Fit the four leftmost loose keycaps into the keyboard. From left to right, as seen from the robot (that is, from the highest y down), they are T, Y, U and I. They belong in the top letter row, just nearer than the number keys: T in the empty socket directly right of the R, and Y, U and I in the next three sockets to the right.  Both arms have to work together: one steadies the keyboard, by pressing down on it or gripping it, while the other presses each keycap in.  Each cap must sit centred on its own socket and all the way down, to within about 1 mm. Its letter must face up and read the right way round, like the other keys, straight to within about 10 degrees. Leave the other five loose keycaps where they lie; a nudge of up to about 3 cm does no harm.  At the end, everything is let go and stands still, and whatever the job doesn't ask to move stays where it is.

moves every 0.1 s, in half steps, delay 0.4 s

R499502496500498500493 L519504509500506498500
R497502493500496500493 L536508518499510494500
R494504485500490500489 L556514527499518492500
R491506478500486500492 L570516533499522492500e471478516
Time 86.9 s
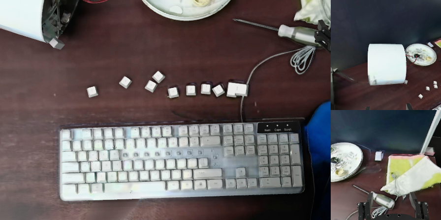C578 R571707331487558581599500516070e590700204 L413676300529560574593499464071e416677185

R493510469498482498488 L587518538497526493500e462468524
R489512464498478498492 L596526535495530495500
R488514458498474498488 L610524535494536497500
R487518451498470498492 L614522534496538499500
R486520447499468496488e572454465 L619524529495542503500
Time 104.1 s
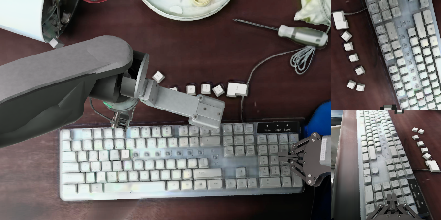C578 R549739279422560514517499598000e628676198 L483733294500600503485503401015e416637261

R505508497 L500508486
R505508497
R505508497
R505508497
R505508497
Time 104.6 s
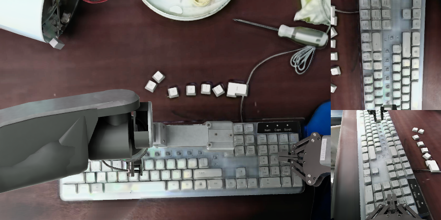C578 R549739279422560514517499598000e628676198 L486737281500600502503502400015e413643258

R505508497
R505508497
R505508497
R505508497 L500506500
R505508497 L500512500
R505508497 L500514498
R505508497 L500514498
R505508497 L500512498e505488509
R505508497 L500510498e505484509
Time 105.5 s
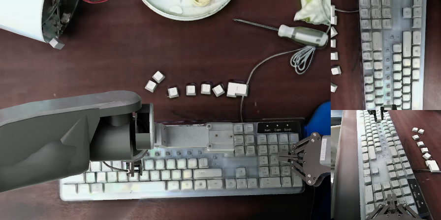C578 R549739279422560514517499598000e628676198 L486737282500600503503503400015e414642259

R505508497 L500504502500502500514
R505508497 L500500500
R505508497 L500498502500500500496
R505508497 L500498502500500500491
R505508497 L500492500e503476509
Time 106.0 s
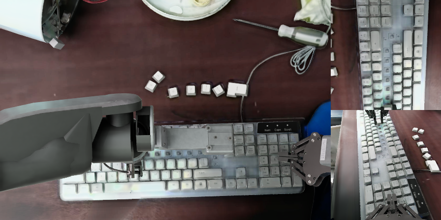C578 R549739279422560514517499598000e628676198 L486740281500600503503503400018e415641260

R505508497 L500488500e504468511
R505508497 L499490504
R505508497 L500496502
R505508497
R505508497
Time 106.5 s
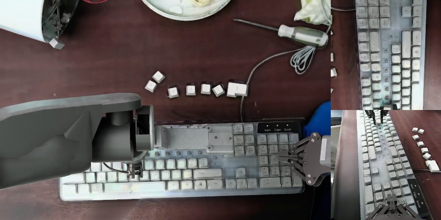C578 R549739279422560514517499598000e628676198 L486738281500600502503502400017e415639261

R505508497
R505508497
R505508497
R505508497
R505508497 L500504500500500500490
R505508497 L500506500500500500490
R505508497 L498510500500500500487
R505508497 L498514500500500500494
R505508497 L500514500e510486512
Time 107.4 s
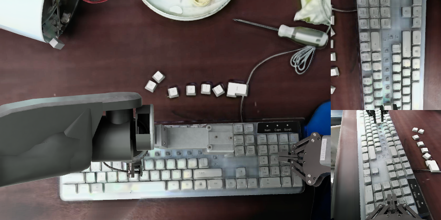C578 R549739279422560514517499598000e628676198 L486738281500600503502503400013e416637262

R505508497 L500514500e514482514
R505508497 L497510506
R505508497 L497508504
R505508497 L498504502
R505508497 Le503490505
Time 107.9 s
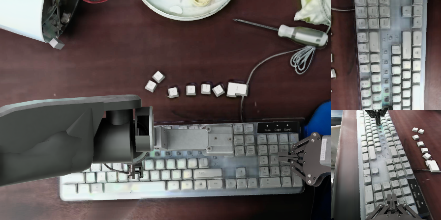C578 R549739279422560514517499598000e628676198 L486741281501600502502502400000e417636263

R505508497 Le503490505
R505508497
R505508497
R505508497
R505508497
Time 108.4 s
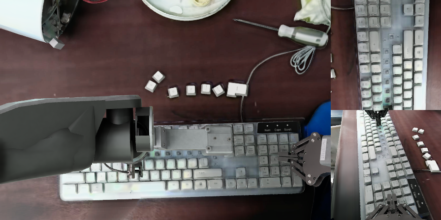C578 R549739279422560514517499598000e628676198 L486741281501600502502502400000e418635264

R505508497
R505508497 L501490506502498500500
R505508497 L502480512500496500500
R505508497 L510468540500480500514
R505508497 L516464565500466500506
R505508497 L527472589500454498507e527512520
R505508497 L529482600500444498500e543506533
R505508497 L528494608502440500512
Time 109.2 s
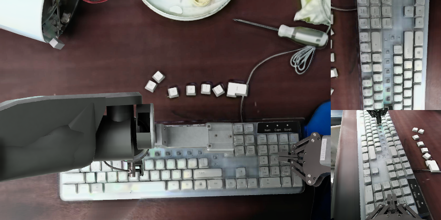C578 R549739279422560514517499598000e628676198 L486738284500600501509501400002e420634265

R505508497 L528504608500440500509
R505508497 L527522589498450500512
R505508497 L522532578500458500507e566504533
R505508497 L513536547500476500500e549492524
R505508497 L500530528502492502500
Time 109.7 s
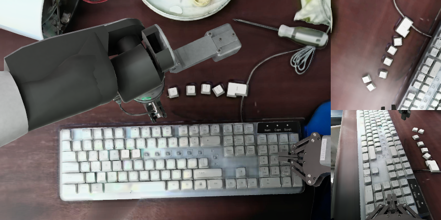C578 R549739279422560514517499598000e628676198 L493734307500600500555500417016e428637271

R505508497 L499518508
R505508497 L500508500
R505508497
R505508497
R505508497
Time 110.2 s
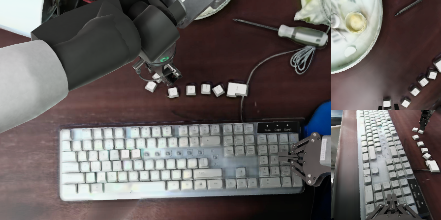C578 R549739279422560514517499598000e628676198 L496741318501600500571500429023e438639275

R505508497
R505508497
R505508497
R505508497 L500508500
R505508497 L498514500
R505508497 L498518498
R505508497 L498518500e519478511
R505508497 L500512500e520468513
R505508497 L493502507
R505508497 L497500504502502502493
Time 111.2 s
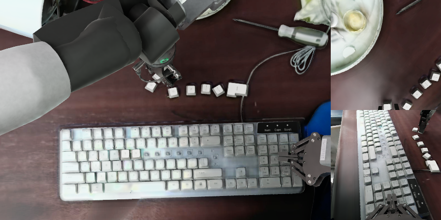C578 R549739279422560514517499598000e628676198 L496743318501600500571500429023e439640276

R505508497 L500500500500500500493
R505508497 L500498502500500500489e509480505
R505508497 L500498502500500500492e509480505
R505508497 L495498503502502502494
R505508497 L498498502500500500495
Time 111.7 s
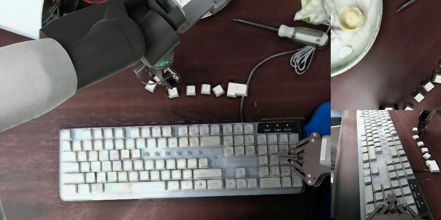C578 R549739279422560514517499598000e628676198 L496746318500600500570500429017e442637277

R505508497 L500498500500500500495
R505508497 L500498502500500500504
R505508497
R505508497 L498486500
R505508497 L498472498
